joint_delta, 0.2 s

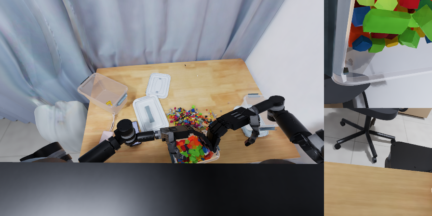R joints 144 -64 -145 -21 128 114 -82, 323 -390 181, -97 24 11, 6 62 -78, 113, tips -36 85 168, 52 206 224, 46 232 198, 41 246 163. L joints 54 96 143 54 56 37 51, 264 -127 178, -69 -62 38, -24 69 69, 113, tips -31 -93 164, 42 -213 209, 33 -237 182, 27 -252 150. Torso joints 18. Base. Camera 114 1 904, 50 1 -86, 1 -100 0

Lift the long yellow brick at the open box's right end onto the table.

R499505504486500497510502t500500500i500499500m500499499r500500500 L500497503511506494488501t500500500i500500500m500500500 B500500500
